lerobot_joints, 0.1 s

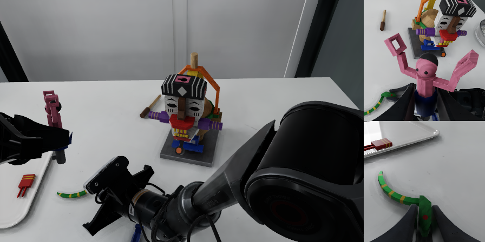R joints 57 131 -62 4 -42 -4, 314 151 21, 57 72 -39, 79 -61 5, 12. L joints -9 51 -37 -44 37 36, 243 156 239, 62 -51 -59, -46 -85 25, 23. Camera -2 -21 470, 76 1 -65, 0 -100 -1
{"right_j1.pos": 56.7, "right_j2.pos": 131.1, "right_j3.pos": -62.3, "right_j4.pos": 4.0, "right_j5.pos": -42.0, "right_j6.pos": -3.9, "right_grip.pos": 12, "left_j1.pos": -9.2, "left_j2.pos": 50.8, "left_j3.pos": -37.4, "left_j4.pos": -44.0, "left_j5.pos": 37.4, "left_j6.pos": 36.0, "left_grip.pos": 23}

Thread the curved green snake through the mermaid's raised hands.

{"right_j1.pos": 56.7, "right_j2.pos": 123.8, "right_j3.pos": -61.9, "right_j4.pos": 7.9, "right_j5.pos": -31.8, "right_j6.pos": 0.8, "right_grip.pos": 0, "left_j1.pos": -9.2, "left_j2.pos": 50.8, "left_j3.pos": -37.4, "left_j4.pos": -44.0, "left_j5.pos": 37.4, "left_j6.pos": 36.0, "left_grip.pos": 0}
